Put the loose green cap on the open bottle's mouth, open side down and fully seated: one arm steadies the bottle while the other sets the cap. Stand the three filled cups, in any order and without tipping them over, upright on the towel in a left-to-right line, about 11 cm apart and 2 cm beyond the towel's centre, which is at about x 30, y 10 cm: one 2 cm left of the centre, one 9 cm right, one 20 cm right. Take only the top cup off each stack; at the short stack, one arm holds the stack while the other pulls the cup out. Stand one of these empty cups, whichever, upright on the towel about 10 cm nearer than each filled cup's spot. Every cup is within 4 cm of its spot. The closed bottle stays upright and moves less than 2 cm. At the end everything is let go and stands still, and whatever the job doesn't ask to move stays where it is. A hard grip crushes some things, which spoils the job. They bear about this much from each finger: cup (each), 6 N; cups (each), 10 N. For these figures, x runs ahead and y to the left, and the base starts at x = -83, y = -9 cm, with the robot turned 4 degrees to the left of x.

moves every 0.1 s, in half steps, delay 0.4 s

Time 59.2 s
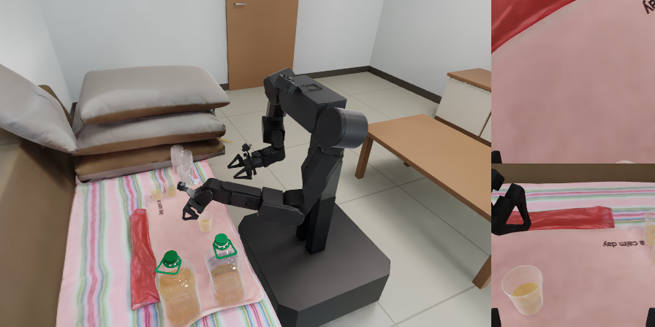C535 R485704523410525465465502593082e528687609 L443723479441580513522501597083e547702454

R502504501 L494492500
R502504501 L496494498
R502504501 L496492498
R503504499 L496492500
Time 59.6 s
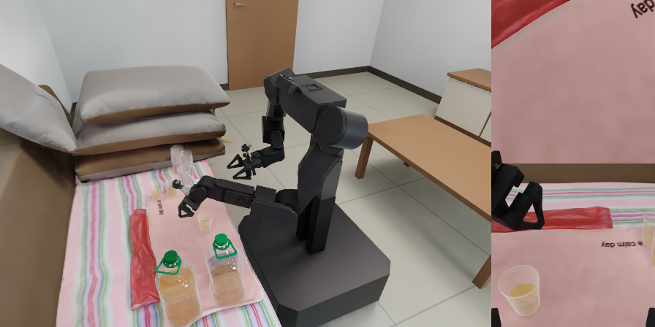C535 R485705524409525466465501594082e528687609 L439724484445582514525500597083e539699453

L496492500
L498494499
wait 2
B501496500
B501491500
B501486499
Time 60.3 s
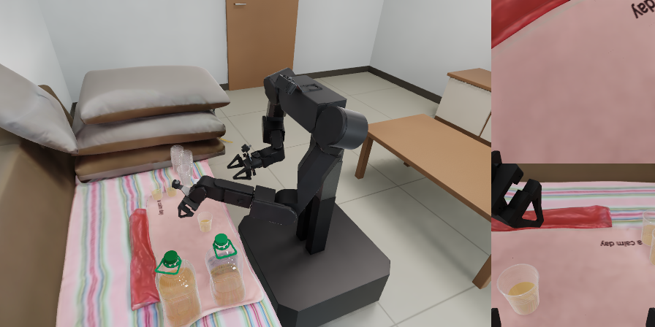C535 R485705524409525466465500594082e528687609 L439724484445582514525500597083e539699453

B501482499
B501480499
B501479499
B501479499
B501479499
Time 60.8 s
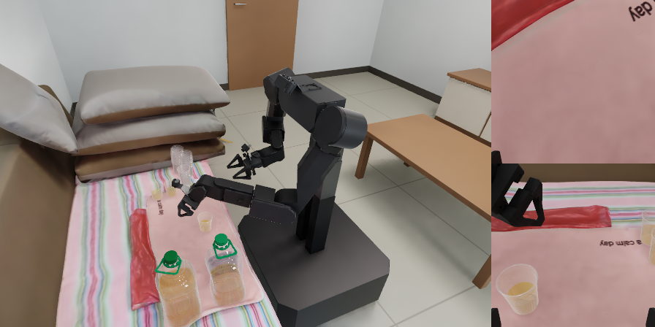C535 R484705525409525466465501594082e528687610 L438723485445582514525500597083e538699454

B501479500
B501479499
B501480499
B501480499
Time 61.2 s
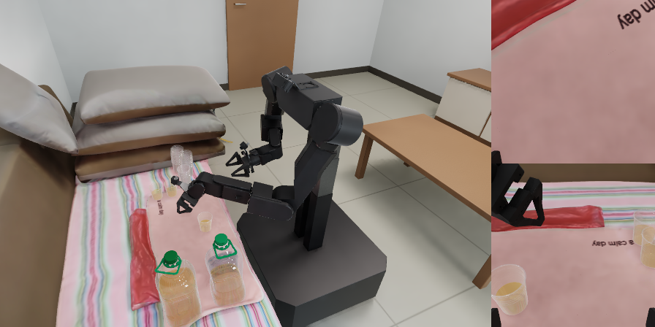C535 R483705530410525466465501594082e526687615 L436723490445582514525500597083e537699458

B501480499
B501479499
B501479499
B502479499
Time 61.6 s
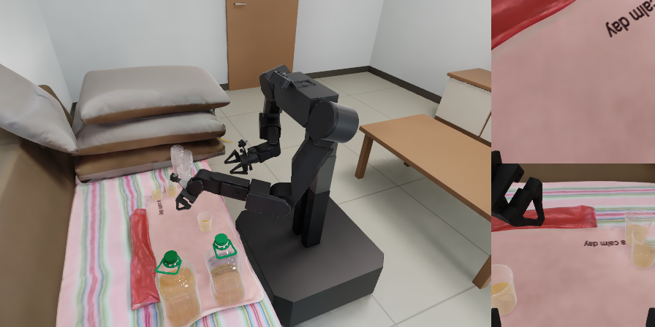C535 R481705534409525466465501594082e524687620 L434723494445582514525500597083e535699463

B502479499
B502479499
B501479499
B501479499
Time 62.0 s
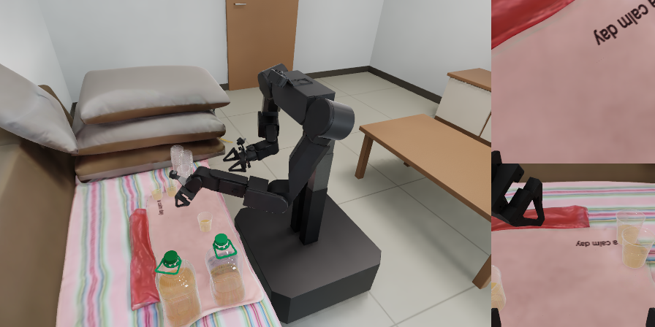C535 R479705539409525466465501594082e523687624 L432723499445582514525500597083e533699468

B501479499
B501479499
B501479498
B501479498
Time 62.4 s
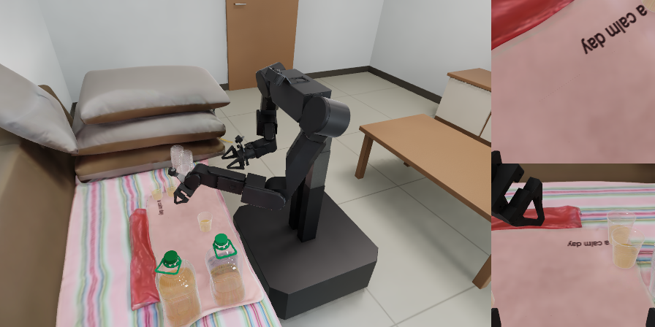C535 R477705544409525466465501594082e521687629 L430723504445582515525500597083e531699472

B501479499
B501479499
B501479499
B501479499
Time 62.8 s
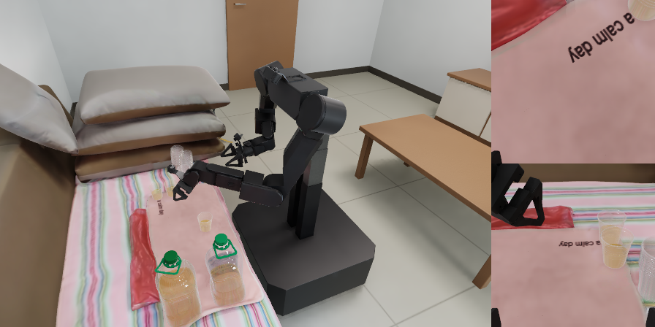C535 R475705549409525466465501594082e519687634 L428723509445582515525500597083e529699477

B502480499
B502480499
B502480499
B501479498
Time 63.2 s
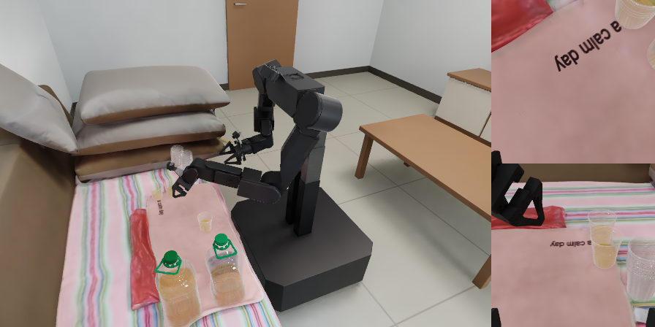C535 R473705554409525467466501594082e517687639 L427723514445582515526500597083e527699482

B501479499
B501479499
B501479499
B501479499
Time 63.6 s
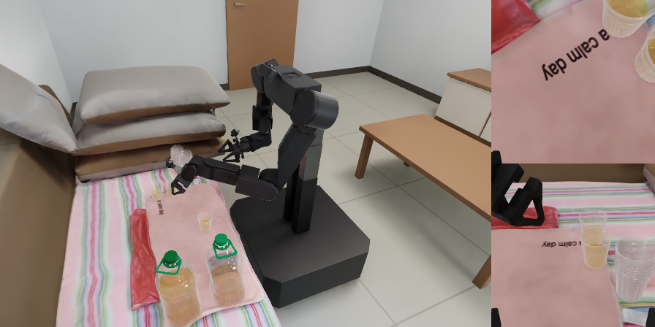C535 R471705558409525467466501594082e516687643 L425723519445582515526500597083e525699487

B501479498
B501479499
B501479499
B501479499
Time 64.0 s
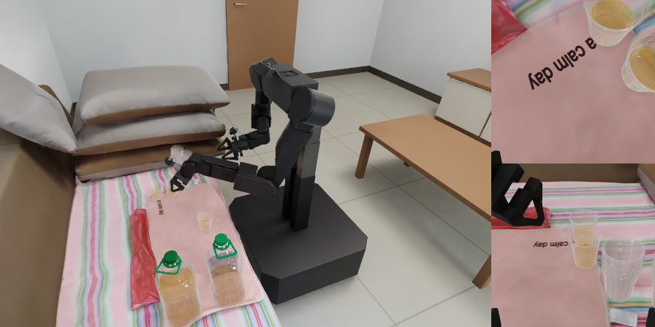C535 R470705563409525467466501594082e514687648 L423723524445582515526500597083e523699492

B502479498
B502479498
B502479499
B501479499
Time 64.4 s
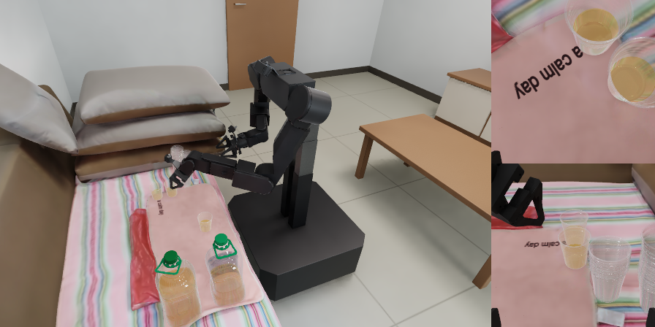C535 R468705568409525467466501594082e512687653 L421723529445582515526500597083e521699496

B501479499
B501480499
B501480499
B501480498
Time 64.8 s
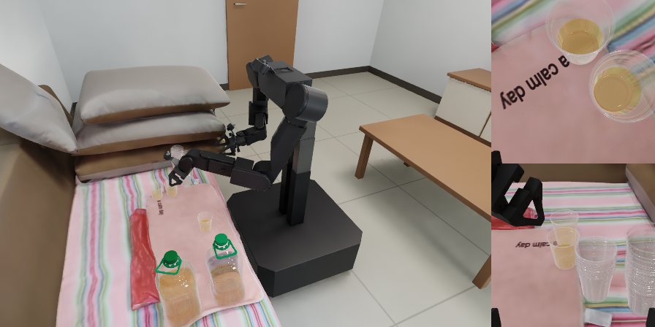C535 R466705573409525467466501594082e511687658 L419723534445582515526500596083e519699501

B501479498
B501479499
B501479499
B501479499
